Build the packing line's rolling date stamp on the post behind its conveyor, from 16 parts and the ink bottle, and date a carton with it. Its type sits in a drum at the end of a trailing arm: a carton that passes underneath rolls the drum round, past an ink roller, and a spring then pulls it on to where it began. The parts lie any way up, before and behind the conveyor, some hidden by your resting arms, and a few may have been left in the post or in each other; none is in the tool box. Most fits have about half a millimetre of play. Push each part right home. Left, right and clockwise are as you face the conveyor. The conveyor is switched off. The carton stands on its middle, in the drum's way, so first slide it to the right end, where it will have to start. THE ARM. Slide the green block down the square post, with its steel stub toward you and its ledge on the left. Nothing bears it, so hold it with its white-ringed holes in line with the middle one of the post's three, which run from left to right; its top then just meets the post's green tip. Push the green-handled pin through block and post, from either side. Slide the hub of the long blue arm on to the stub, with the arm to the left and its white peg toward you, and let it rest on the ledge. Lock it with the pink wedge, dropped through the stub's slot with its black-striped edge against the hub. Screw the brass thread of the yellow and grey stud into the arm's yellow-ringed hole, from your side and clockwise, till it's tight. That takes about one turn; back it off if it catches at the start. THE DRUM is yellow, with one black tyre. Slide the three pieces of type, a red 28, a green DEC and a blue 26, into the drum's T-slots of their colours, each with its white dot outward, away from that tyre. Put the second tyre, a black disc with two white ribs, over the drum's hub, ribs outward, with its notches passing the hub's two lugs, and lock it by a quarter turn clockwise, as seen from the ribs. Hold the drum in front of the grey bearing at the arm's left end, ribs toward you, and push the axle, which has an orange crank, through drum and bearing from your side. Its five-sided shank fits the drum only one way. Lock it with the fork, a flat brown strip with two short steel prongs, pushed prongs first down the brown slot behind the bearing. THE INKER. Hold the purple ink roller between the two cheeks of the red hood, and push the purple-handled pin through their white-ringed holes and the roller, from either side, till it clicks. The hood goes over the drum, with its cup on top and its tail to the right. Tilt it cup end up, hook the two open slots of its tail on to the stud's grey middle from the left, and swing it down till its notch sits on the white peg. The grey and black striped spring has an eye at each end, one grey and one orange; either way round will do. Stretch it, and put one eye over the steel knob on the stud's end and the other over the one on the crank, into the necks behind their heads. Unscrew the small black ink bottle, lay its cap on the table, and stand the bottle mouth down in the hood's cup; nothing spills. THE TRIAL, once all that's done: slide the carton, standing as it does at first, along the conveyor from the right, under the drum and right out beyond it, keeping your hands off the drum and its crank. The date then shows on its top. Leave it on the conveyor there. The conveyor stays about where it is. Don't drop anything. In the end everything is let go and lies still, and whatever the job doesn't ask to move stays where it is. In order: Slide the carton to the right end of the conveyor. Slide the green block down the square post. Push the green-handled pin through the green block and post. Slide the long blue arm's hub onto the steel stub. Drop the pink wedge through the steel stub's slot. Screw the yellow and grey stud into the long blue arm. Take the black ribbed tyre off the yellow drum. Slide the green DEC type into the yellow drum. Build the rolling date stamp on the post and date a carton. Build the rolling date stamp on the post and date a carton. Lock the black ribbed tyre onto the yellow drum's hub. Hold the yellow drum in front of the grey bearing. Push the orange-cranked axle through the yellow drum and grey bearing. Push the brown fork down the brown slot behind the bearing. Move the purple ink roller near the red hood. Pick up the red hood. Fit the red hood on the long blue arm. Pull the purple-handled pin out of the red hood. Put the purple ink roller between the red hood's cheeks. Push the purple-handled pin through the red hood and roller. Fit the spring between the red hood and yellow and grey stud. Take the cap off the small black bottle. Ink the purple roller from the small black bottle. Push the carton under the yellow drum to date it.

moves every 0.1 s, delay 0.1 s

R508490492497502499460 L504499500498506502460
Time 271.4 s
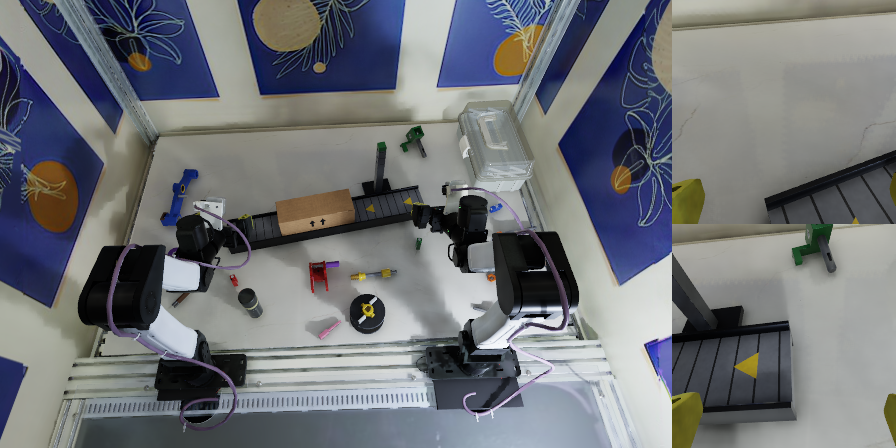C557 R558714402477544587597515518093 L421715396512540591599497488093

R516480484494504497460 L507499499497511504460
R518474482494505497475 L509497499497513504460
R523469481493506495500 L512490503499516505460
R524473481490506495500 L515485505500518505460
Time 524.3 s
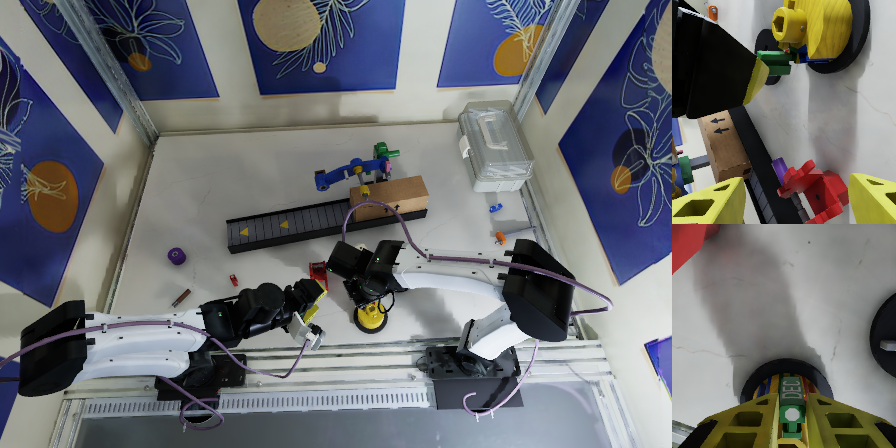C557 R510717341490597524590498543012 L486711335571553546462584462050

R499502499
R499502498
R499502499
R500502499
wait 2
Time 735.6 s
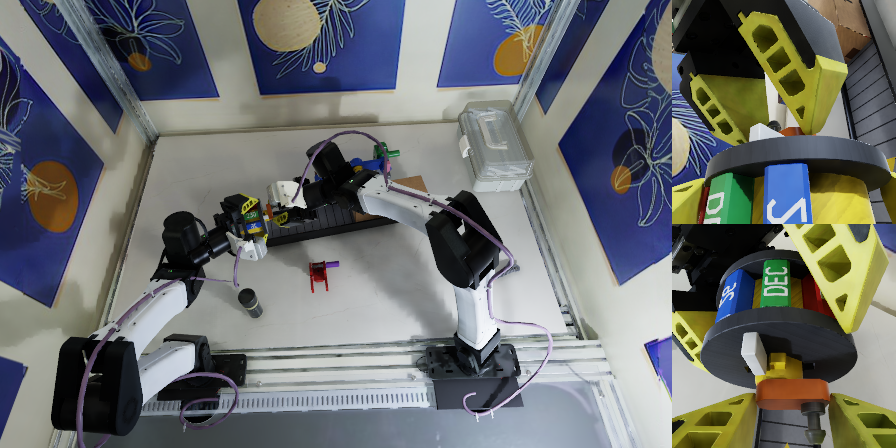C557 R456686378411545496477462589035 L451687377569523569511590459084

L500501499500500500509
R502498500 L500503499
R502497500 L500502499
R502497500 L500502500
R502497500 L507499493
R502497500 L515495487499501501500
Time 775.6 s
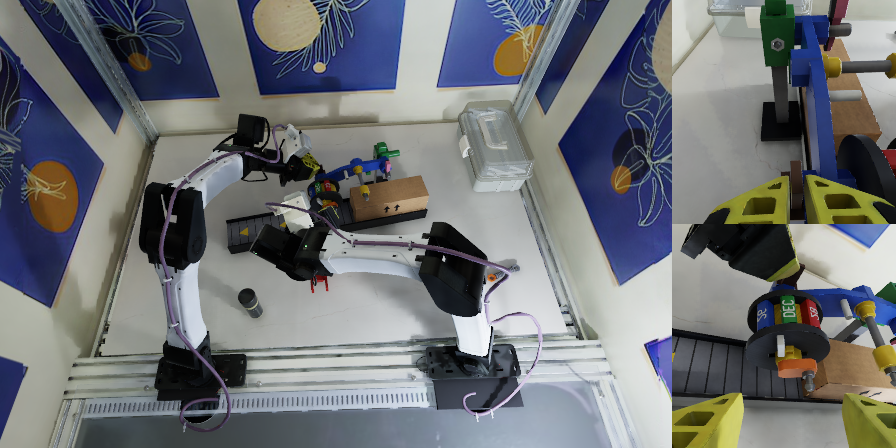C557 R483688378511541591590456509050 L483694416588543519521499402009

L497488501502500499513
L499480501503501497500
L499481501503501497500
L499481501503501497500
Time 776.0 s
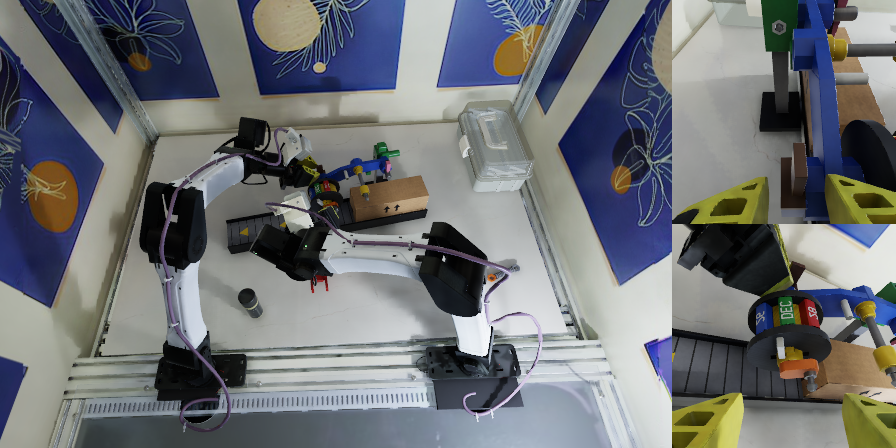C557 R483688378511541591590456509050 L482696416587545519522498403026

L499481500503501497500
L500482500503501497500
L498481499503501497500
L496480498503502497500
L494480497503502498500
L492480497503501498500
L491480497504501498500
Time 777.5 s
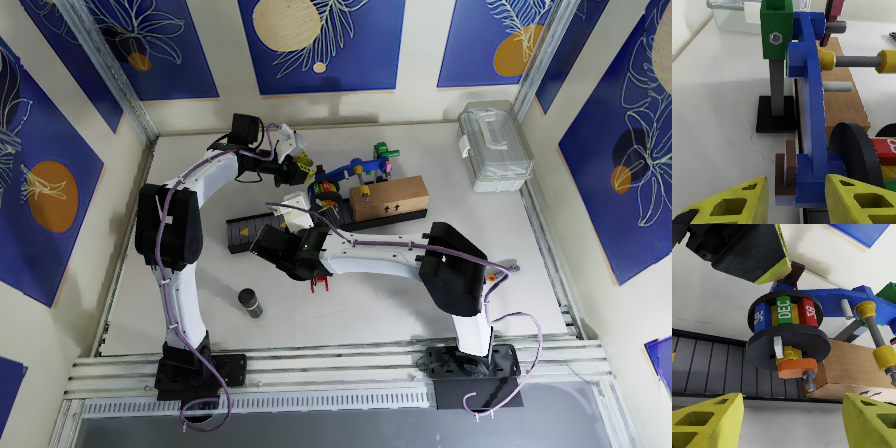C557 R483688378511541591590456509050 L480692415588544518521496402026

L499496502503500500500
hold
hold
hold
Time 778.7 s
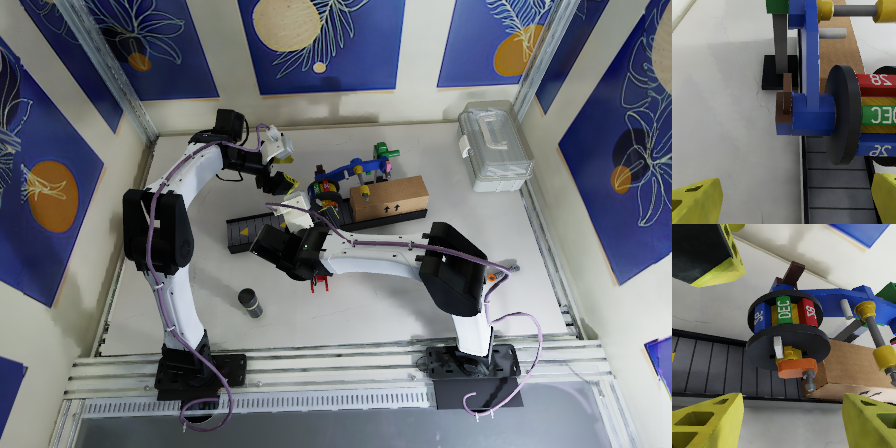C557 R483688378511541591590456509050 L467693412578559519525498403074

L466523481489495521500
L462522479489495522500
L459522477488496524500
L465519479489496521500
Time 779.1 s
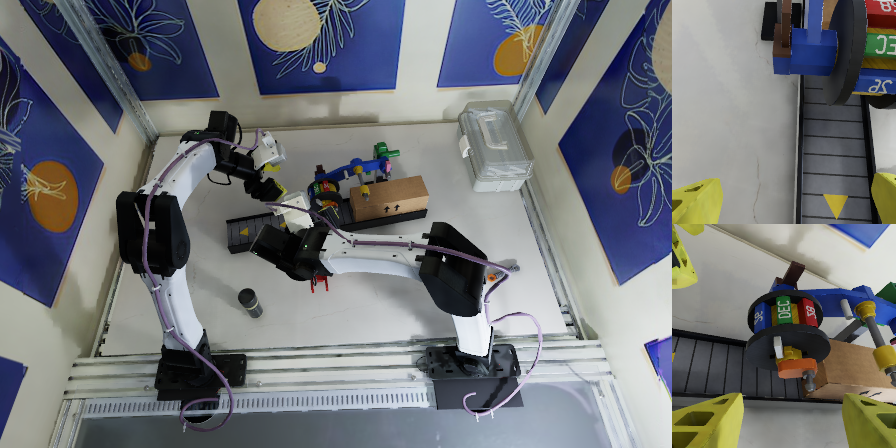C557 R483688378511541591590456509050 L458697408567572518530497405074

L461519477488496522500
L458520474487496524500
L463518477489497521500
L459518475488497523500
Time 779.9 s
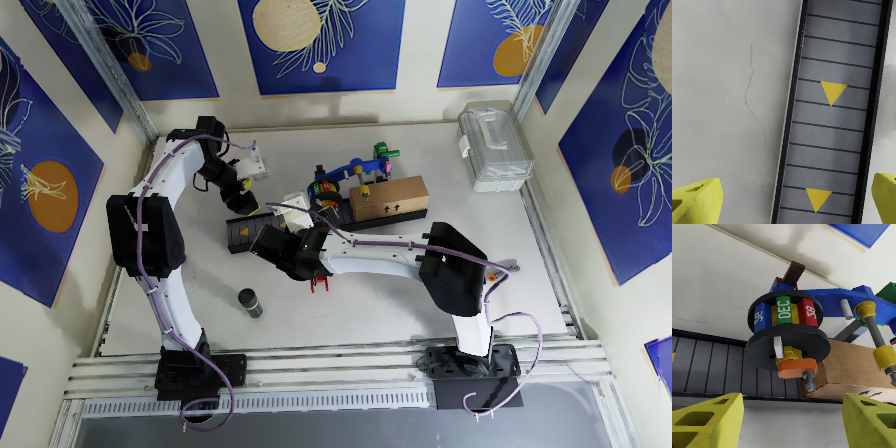C557 R483688378511541591590456509050 L439704401538592511538496408074

L461517471486497522500
L457520468485497523500
L454521465484496525500
L459520467485497522500
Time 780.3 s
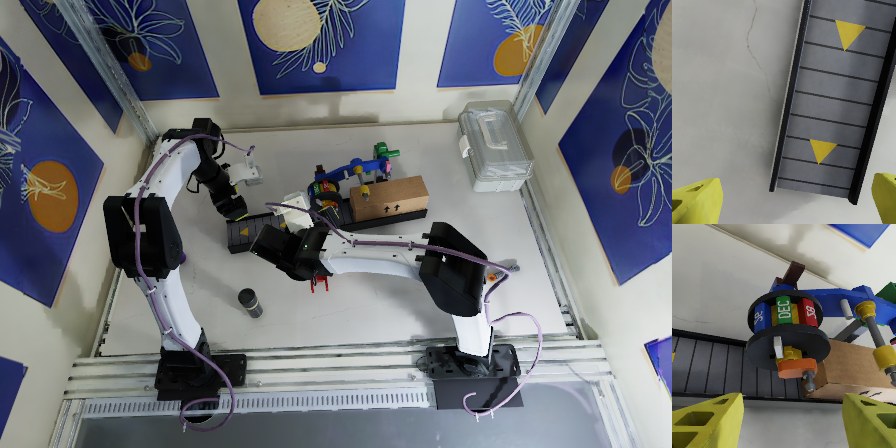C557 R483688378511541591590456509050 L429707398522597508542498409074

L456520464483496524500
L453520462482496526500
L459518464483496523500
L456519461482496524500
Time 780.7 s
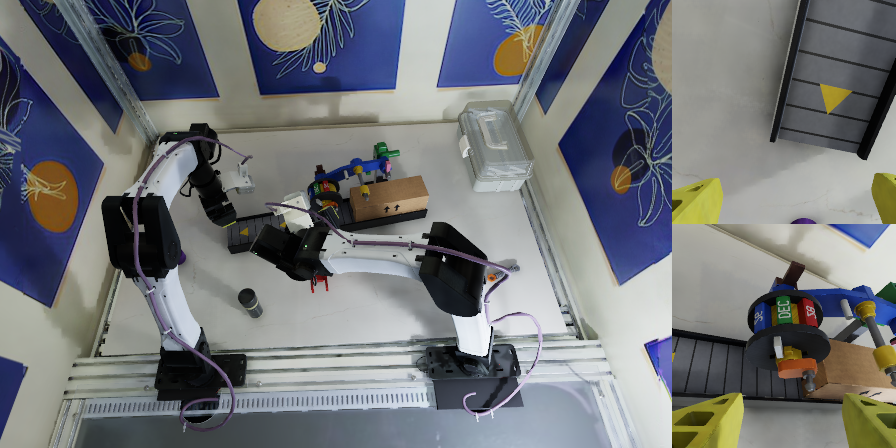C557 R483688378511541591590456509050 L419710394505600502545500411074

L452519460482495526500
L459517463483495523500
L457515463482495524500
L459514465483495523500
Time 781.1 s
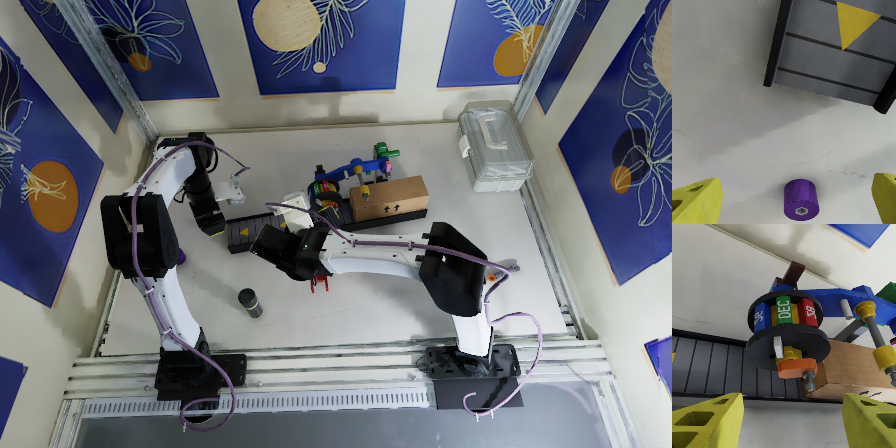C557 R483688378511541591590456509050 L410713389489599495548501412074

L460516463482495523500
L467515465483496519500
L471514468483496518500
L474514469484497516500
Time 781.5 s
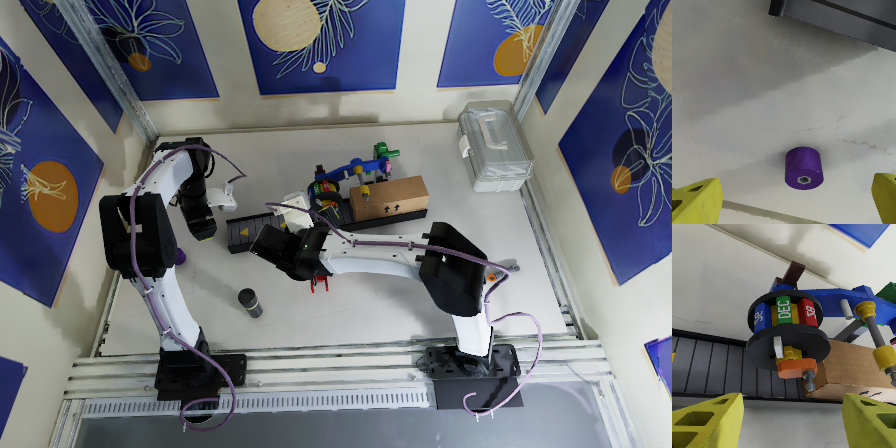C557 R483688378511541591590456509050 L402714386476597491550504414074

L474515469483497516500
L476516468483497515500
L478515471484497514500
L479516471484497513500
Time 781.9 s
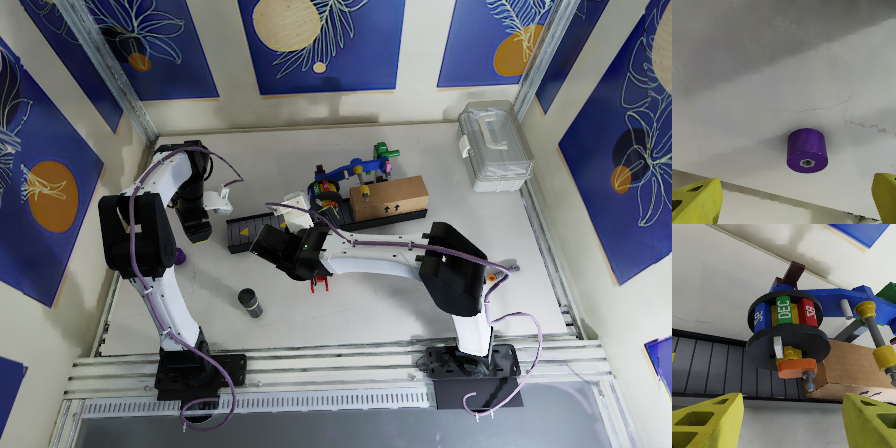C557 R483688378511541591590456509050 L398715384469594488552506415074

L480516472484497513500
L480516472484497513500
L482516474484498512500
L485516475484498510500
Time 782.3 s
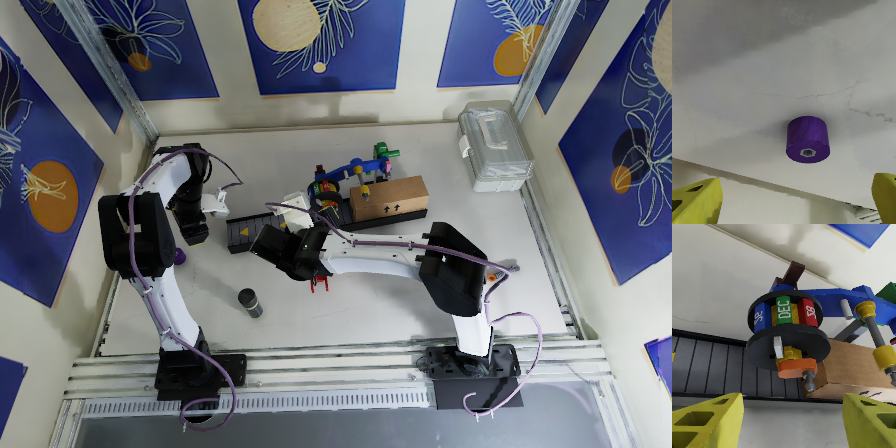C557 R483688378511541591590456509050 L395715382465593486553507416074

L487515476485499509500
L489514476486499508500
L489514477486499508500
L489513477486499508500
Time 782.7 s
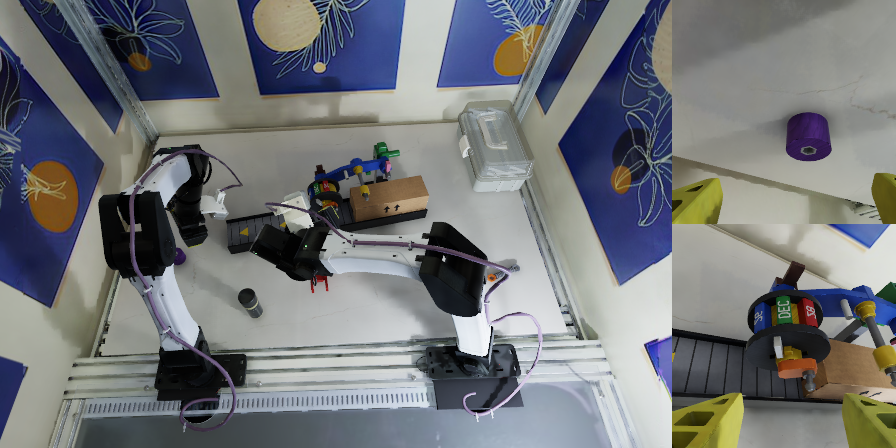C557 R483688378511541591590456509050 L394716382463592484553507416074

L491511480487499507500
L493505484490499506500
L495499489494500504500
L497497494498500502500
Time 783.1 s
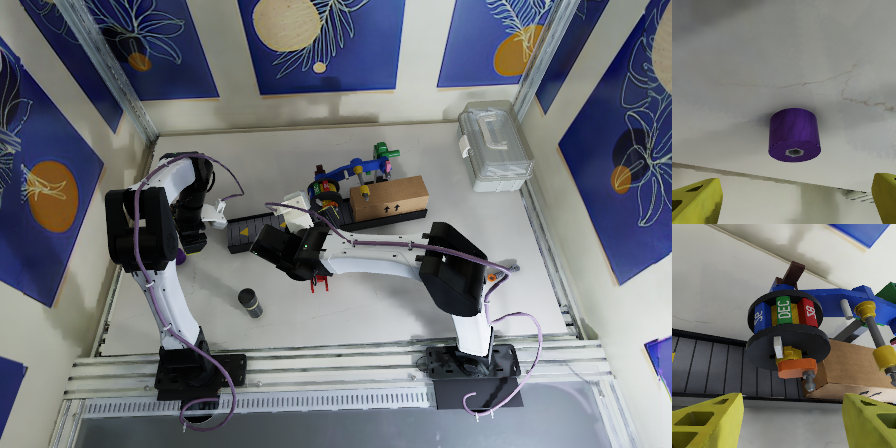C557 R483688378511541591590456509050 L392720377459588475554501416074

L500498497
hold
L501498501
L501498502
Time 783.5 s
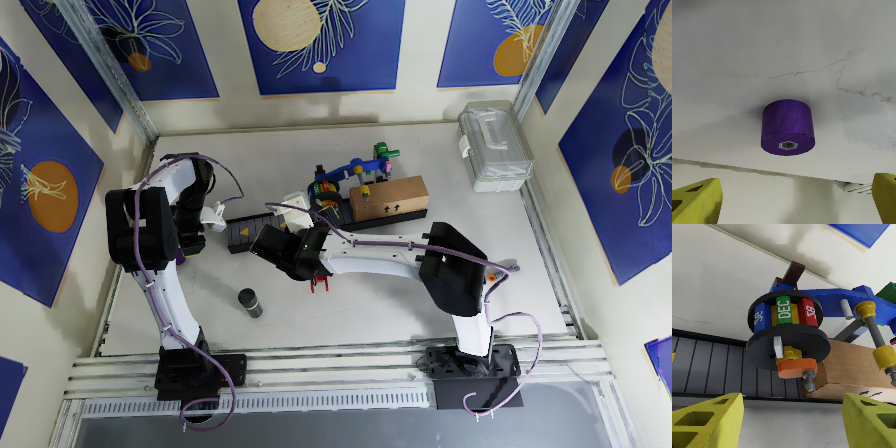C557 R483688378511541591590456509050 L391719376457586473554500416074

L501498502
L501498502
L501498501
L501498502
L501498501
L501499501
L501499501
L501499501
L501499501
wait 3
L495509499
L490518497
L489520499
L488521503
L490519507503502499500
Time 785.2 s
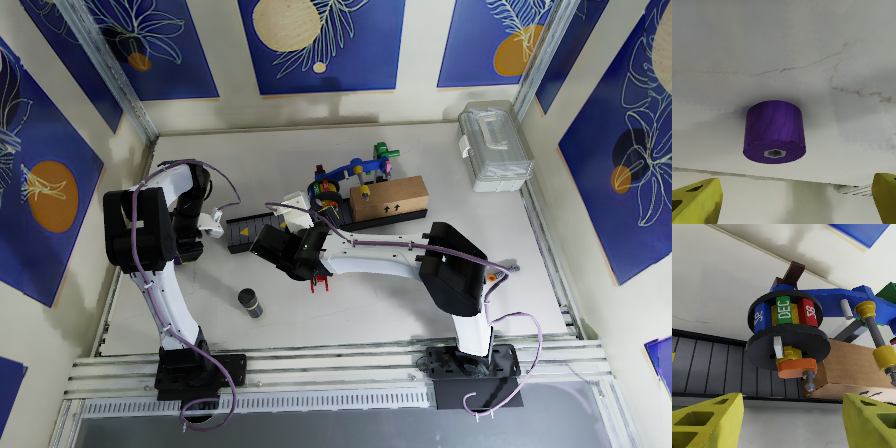C557 R483688378511541591590456509050 L389723372458586470556498417074

L490520507503502499500
L491518507502502499500
L494515507502502500500
L495515506
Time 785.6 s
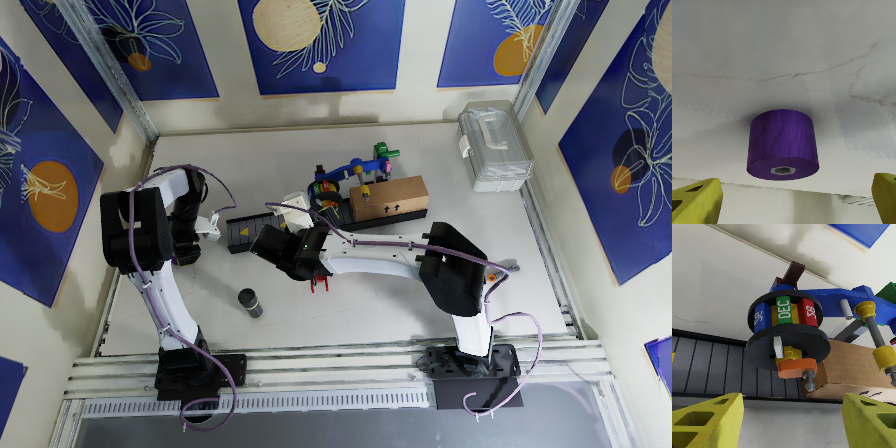C557 R483688378511541591590456509050 L387726372459587472556499417074

L495516504
L494517503
L493517503
L493517504
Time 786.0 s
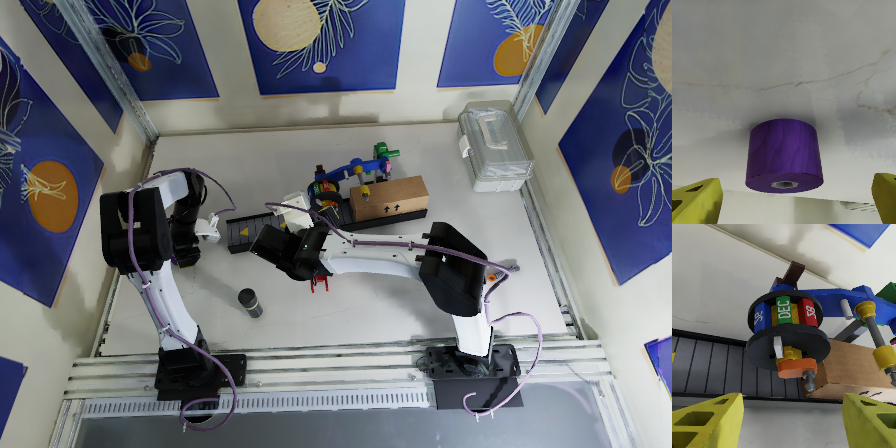C557 R483688378511541591590456509050 L386728372459587472556500417074

L495514505
L496513505
L497511505
L497511504
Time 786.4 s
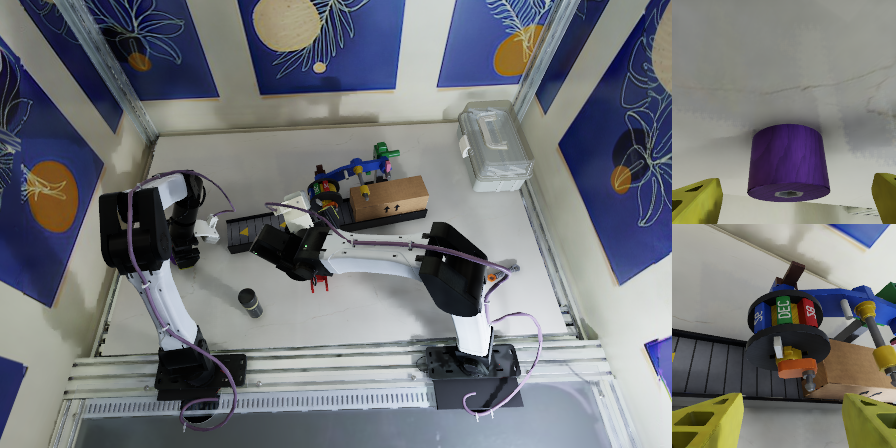C557 R483688378511541591590456509050 L385729372459587473556501417074

L497511503
L497511503
L497511502
L497509501
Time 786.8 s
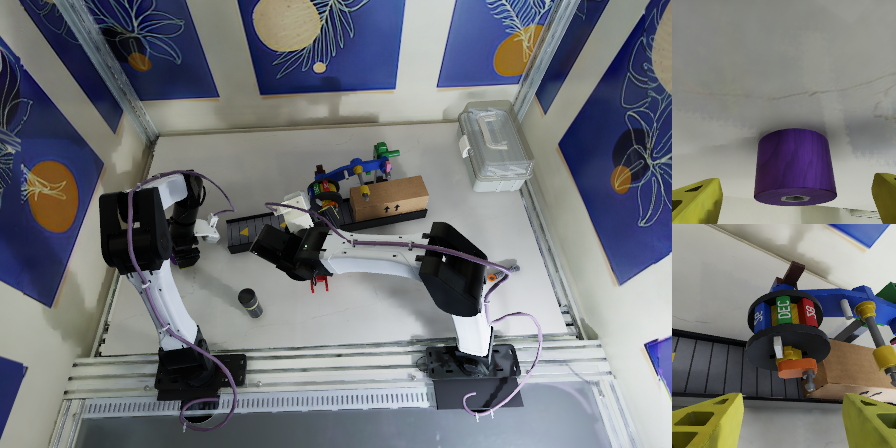C557 R483688378511541591590456509050 L385730373459587474555501417074

L498506500
L498502500
hold
hold
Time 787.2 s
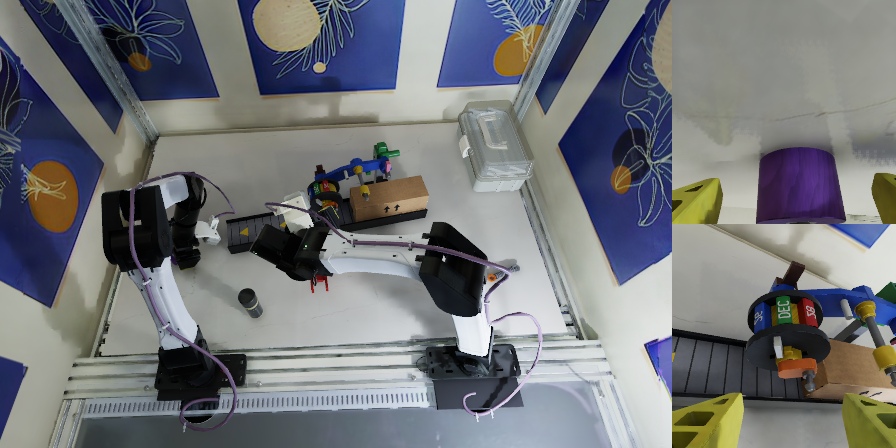C557 R483688378511541591590456509050 L385732373459587473554500416074

hold
hold
hold
L500499499500500500460
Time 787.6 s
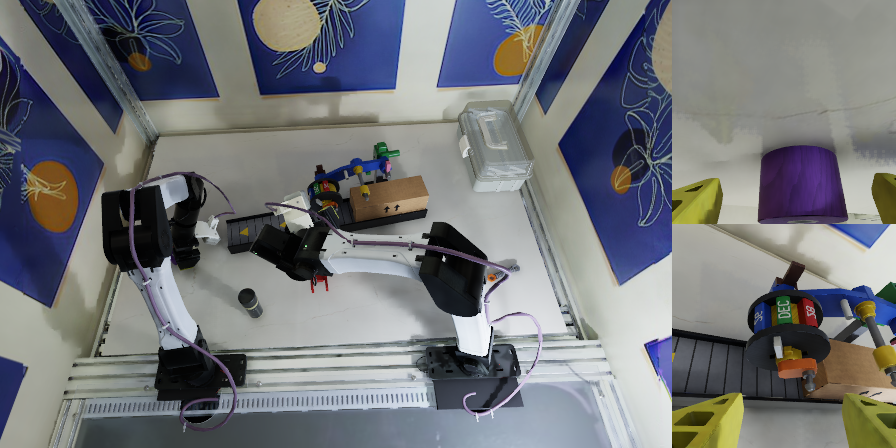C557 R483688378511541591590456509050 L384732373458587474554500416074

L501499499500500500460
L501500499500500500473
L501499500500500500490
L500499500500500500490
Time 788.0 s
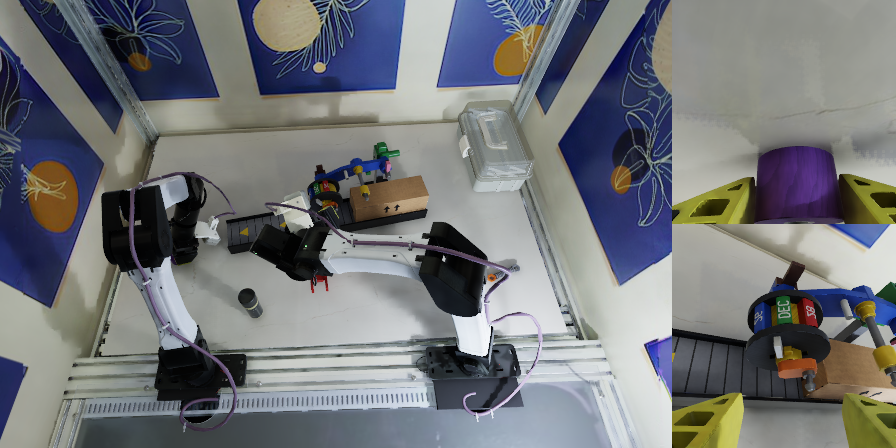C557 R483688378511541591590456509050 L384732373458587473554500416039

L500499500500500500490
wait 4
R515499500499501502500 L501491500
R530498500498502504500 L501482500
R538497499497503505500 L501477500
R543493501496504507500 L510468500501501497490
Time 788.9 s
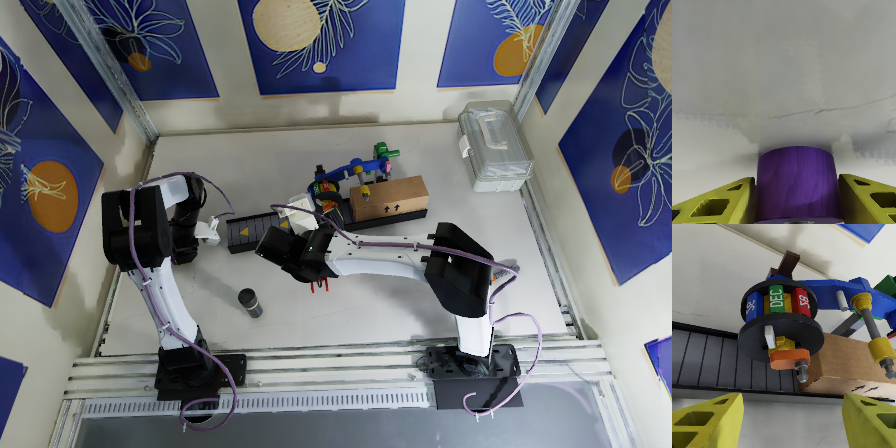C557 R487688377511542590589456510050 L384732372458587473554500416039

R543492502496504509500 L520460501503502494490
R545497500495504508500 L529454500504503491490
R532500499496502507500 L528460501504503491490
R531500499496502507500 L535464499504503488490
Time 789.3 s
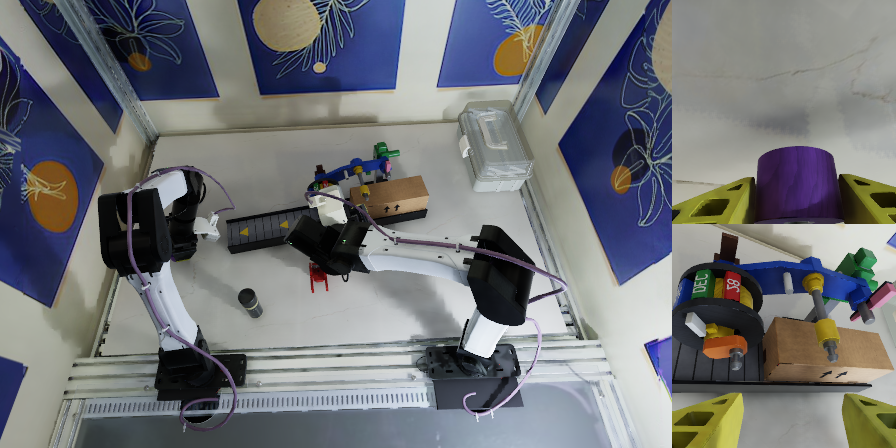C557 R502685378512546588592462507050 L387725372460588474553499415039

R534502498495502507500 L539468496503502486490
R542502498494503507500 L546466494503503484490
R532500499496502506500 L539468497504502486490
R532501498495501505500 L542468496505501485490
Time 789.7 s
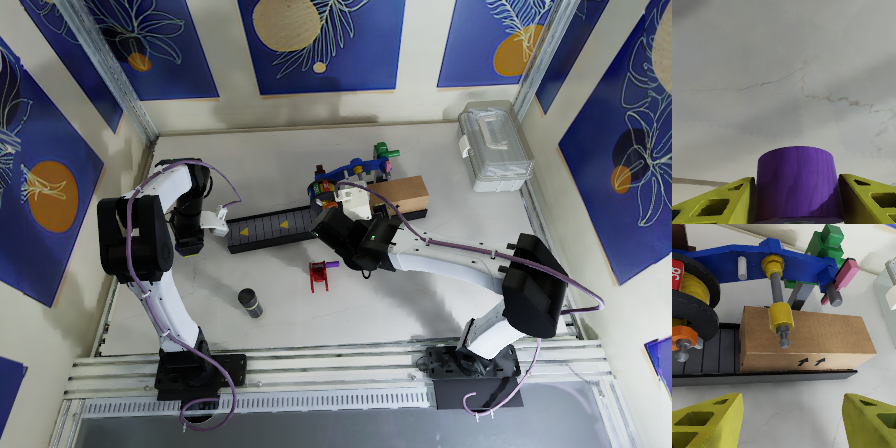C557 R513684378512550586595469504050 L396718372466591477548496412039

R534505497494501504500 L544469494504501484490
R542507496493501504500 L550468493504502482490
R532504496494501504500 L543471494504500485490
R532504495494500503500 L544472493505500484490
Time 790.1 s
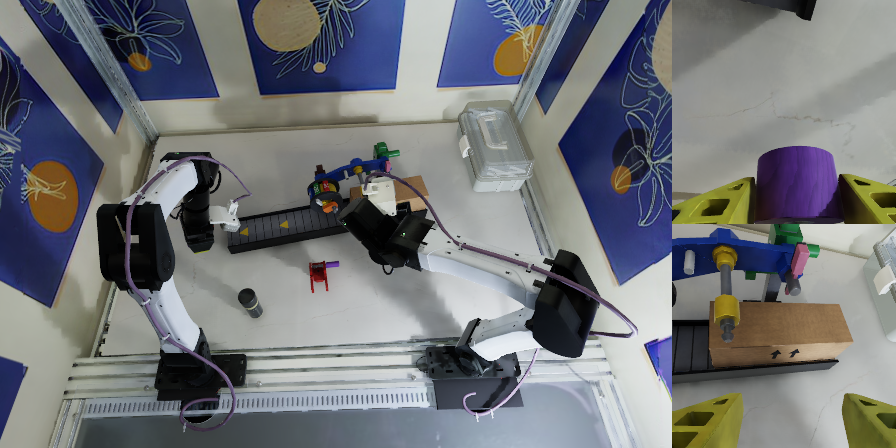C557 R525682378512554583597476502050 L407713372475595481543493410039

R534507495493500503500 L546473492505500483490
R543510494491500503500 L553472492505501481490
R533508494493499502500 L545474493504500483490
R530507494492498503500 L546475493504500482490
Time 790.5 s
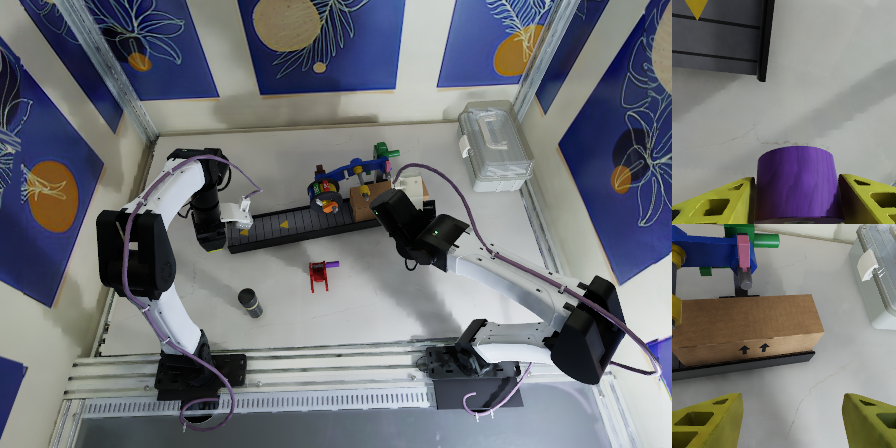C557 R537681378513557581598481498050 L418709371485598484539491408039

R531510493491498503500 L549476493504500481490
R539511493490499503500 L556476492505501479490
R529510492492498502500 L548477493505500482490
R525509492492496503500 L548478494505500481490
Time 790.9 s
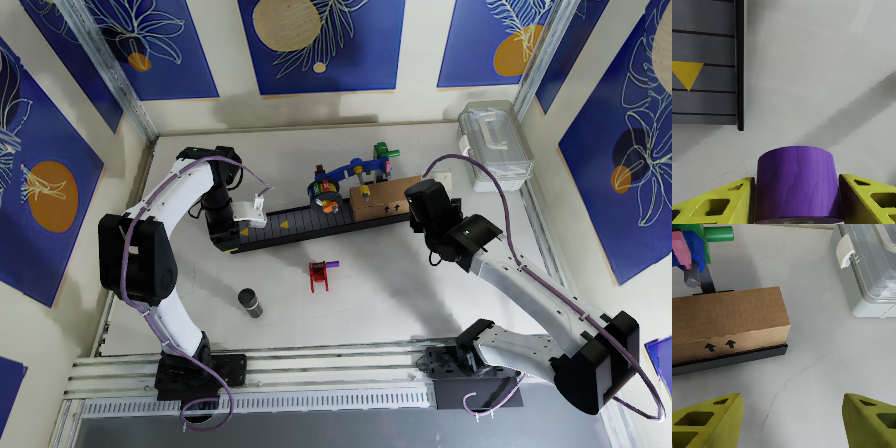C557 R550680377513561578599486494050 L429706369496599486534488407039

R527511492492496504500 L550479495505500480490
R536510492491497505500 L557480495506501478490
R525508492493496504500 L550481497506500480490
R520507492493494505500 L551483499507500479490
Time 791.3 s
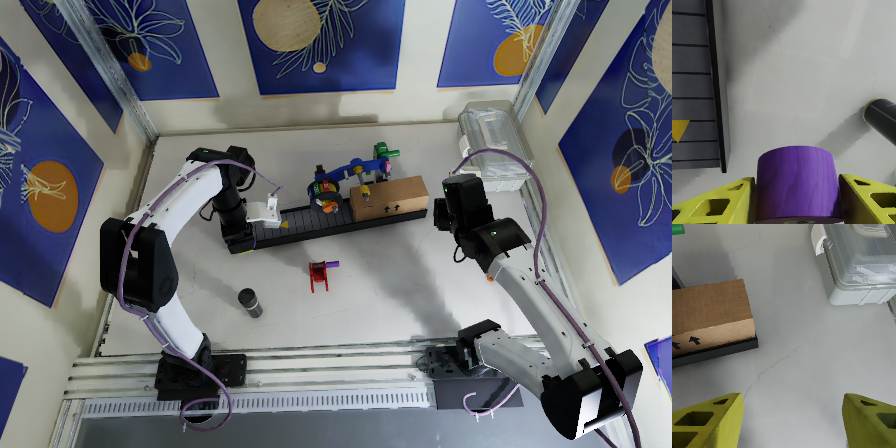C557 R563680376515565575599489490050 L441704367507599487529486405039

R520506493493493506500 L553485499506500478490
R530503493494495507500 L560486498506501476490
R520499495496494506500 L551486498506501479490
R512494498498492506500 L552485499506501478490
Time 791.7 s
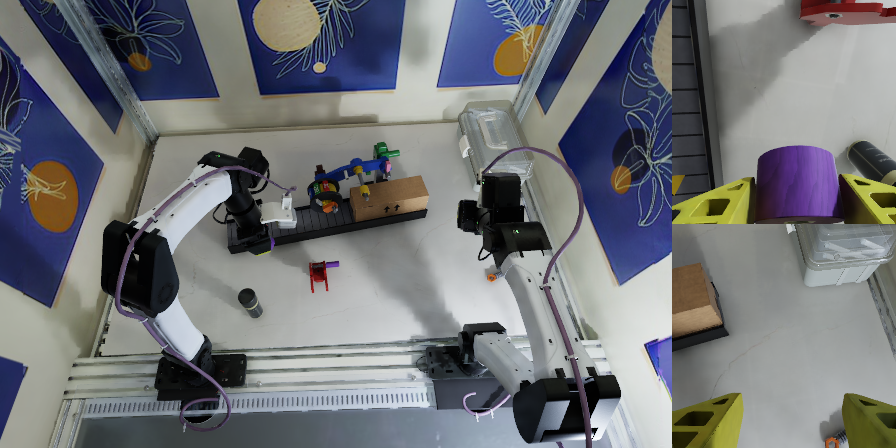C557 R576682374515571569599492486050 L453704366518598489524485404039

R511490500500492507500 L555485499507501477490
R519490501499494507500 L562485499507502475490
R513494502499494506500 L553484499506501477490
R499496504499492505500 L553483501506501476490
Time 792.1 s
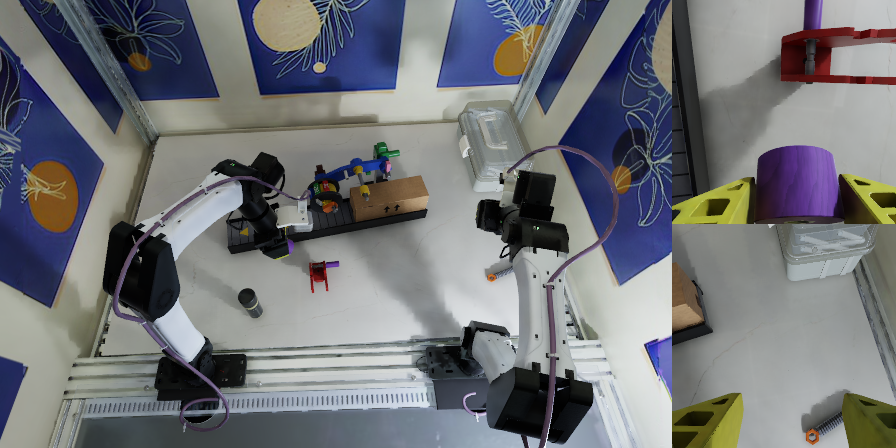C557 R585680372513573567599496485050 L464705364529595491519485403039

R490497504501492504500 L555484501506502476490
R490495505502493503500 L563484499507503474490
R492495505502495502500 L555482500506503476490
R494495505502495502500 L555484501505503476490
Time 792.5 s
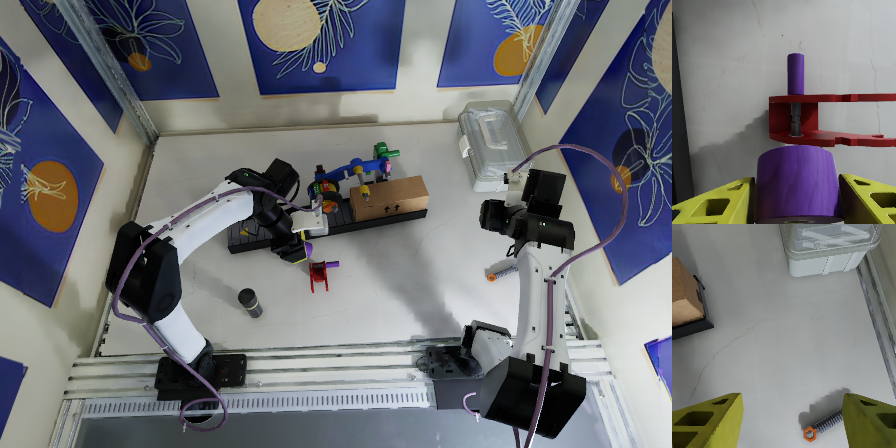C557 R585681372509574567599498488050 L476706363540591493514486402039

R495495504502497502500 L557485502505503475490
R497496503 L563489499505504474490
R498499502 L554489498504504477490
L554491500503504476490
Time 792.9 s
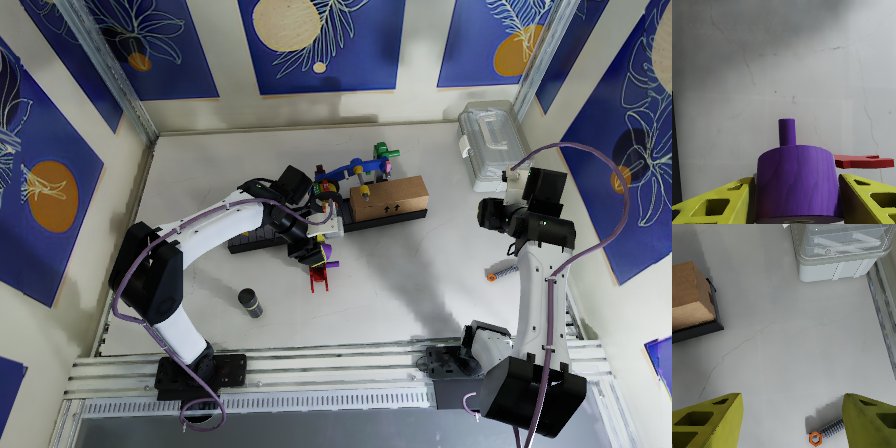C557 R583680373505573568600500492050 L487707362551586496510489401039

L557495501503504476490
L562499499503506475490
L554496498502506478490
L553494498503505477490
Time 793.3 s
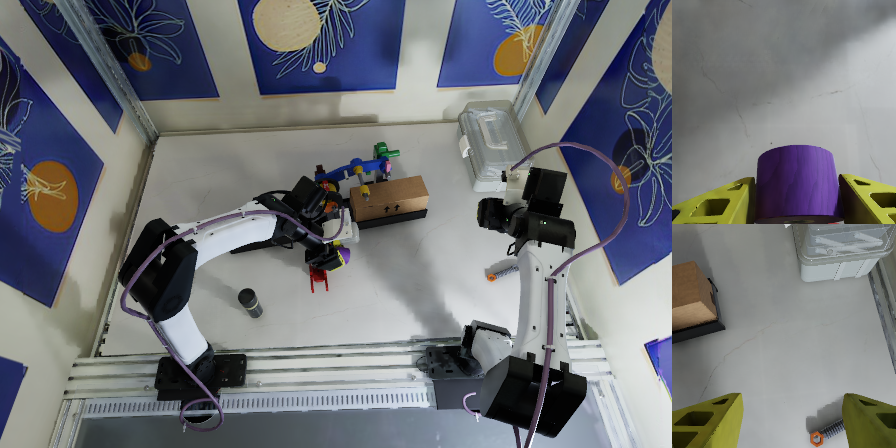C557 R583680373505573568600500492050 L499711361561579496506491401039

L555494499504505475490
L560498496504507474490
L551495496503507477490
L551494496503507477490
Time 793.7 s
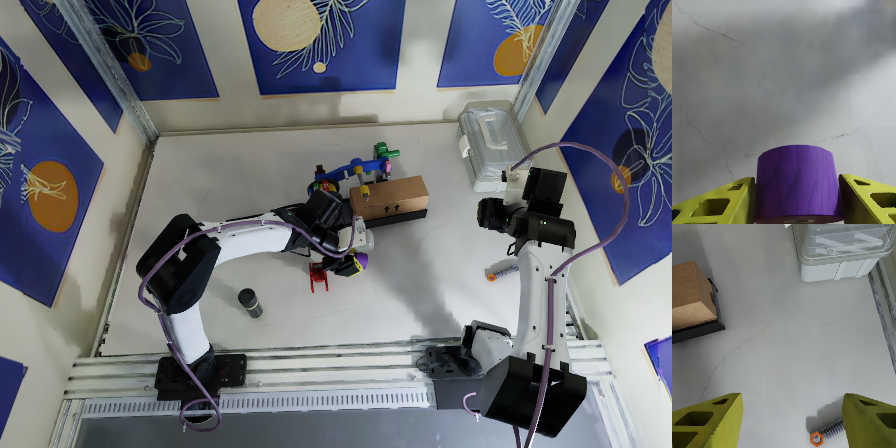C557 R583680373505573568600500492050 L510717360569572496502492400039

L552493496504507475490
L555497493504508475490
L551501491503508476490
L545498492503507478490
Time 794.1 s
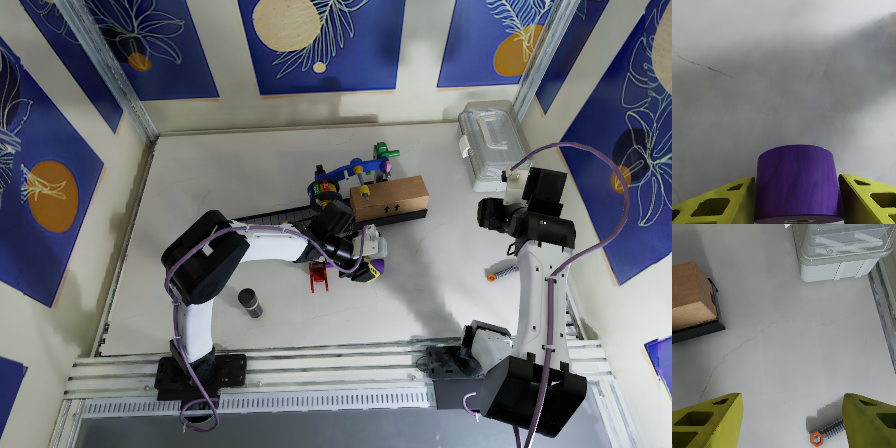C557 R583680373505573568600500492050 L521724360577564495498495400039

L540491495503506479490
L531483496503506481490
L524484496502506484490
L520485496502506485490
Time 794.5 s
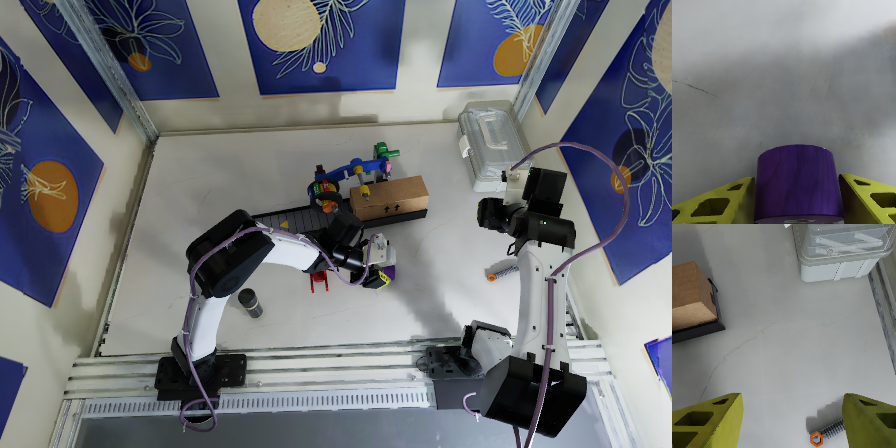C557 R583680373505573568600500492050 L527730359581558495496497400039

L517490495501505487490
L515493494501505489490
L514489493500505489490
L512492492500505490490
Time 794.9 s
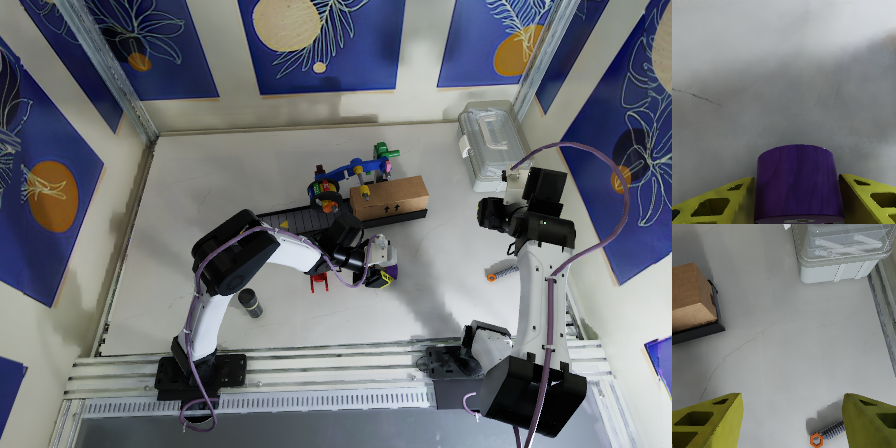C557 R583680373505573568600500492050 L529731360584555496496499400039

L511494492500505491490
L511497491499505492490
L510499491499505493490
L509499491499505493490
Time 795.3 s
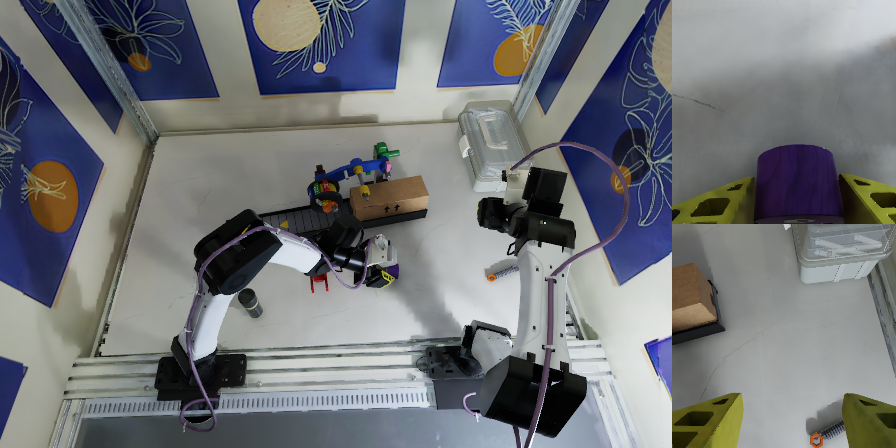C557 R583680373505573568600500492050 L530731361585553496496500400039

L508499491498505494490
L507499491498505495490
L507499490498504495490
L507499490498504495490
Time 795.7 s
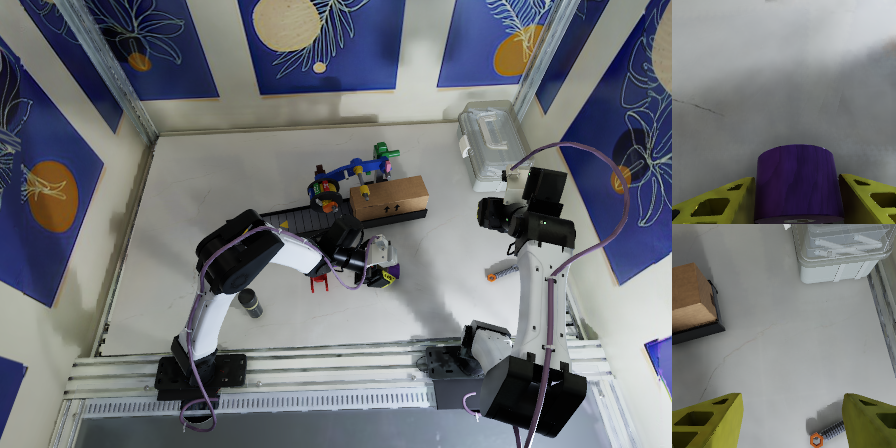C557 R583680373505573568600500492050 L530731361586551496495501400039

L506499490498504495490
L505499491498504496490
L504499491498504498490
L503499492498503499490
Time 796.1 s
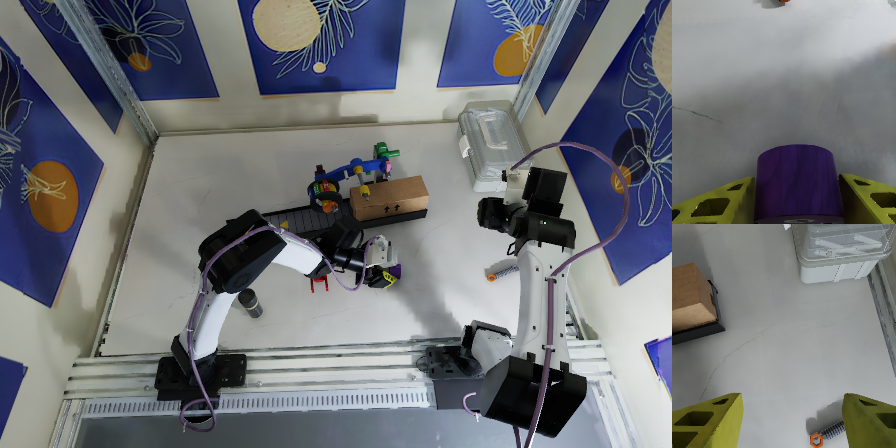C557 R583680373505573568600500492050 L531731360587549495494501400039

L502499494
L501499497
hold
L499499502
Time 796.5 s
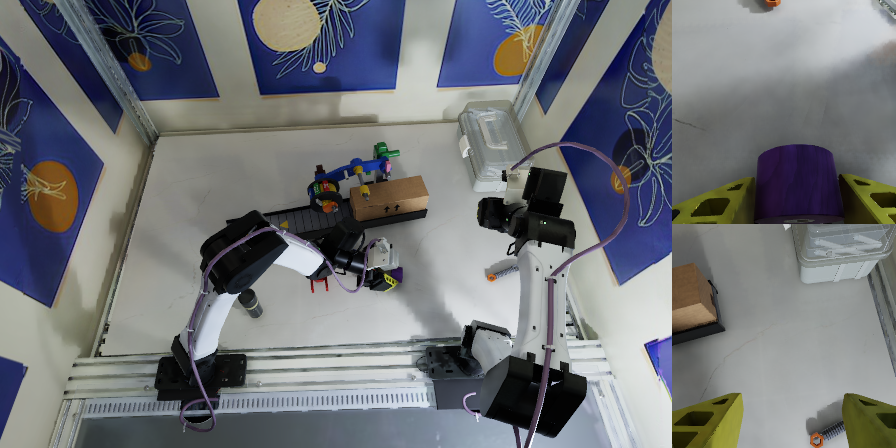C557 R583680373505573568600500492050 L532731358588548492491499400039

L499500502
L499500502
L499500502
L499499502
L499500502
L499500502
hold
L499500502
hold
L500500501500500500514
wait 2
